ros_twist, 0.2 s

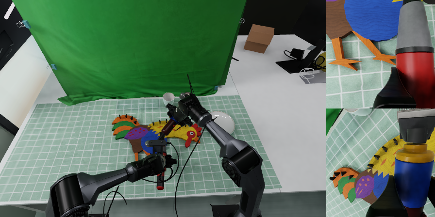R 421 -71 167, 34 16 -93, -57 -75 -34, 44. L 243 5 87, 39 -11 -91, -6 -99 9, 48. Camera -54 5 859, 62 -2 -79, -3 -100 0

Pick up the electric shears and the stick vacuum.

right_twist: {linear: {x: -0.027, y: 0.067, z: -0.034}, angular: {x: -0.04, y: 0.04, z: -0.09}}
right_gripper: {position: 0.000}
left_twist: {linear: {x: -0.059, y: -0.077, z: -0.021}, angular: {x: 0.02, y: -0.03, z: -0.01}}
left_gripper: {position: 0.003}
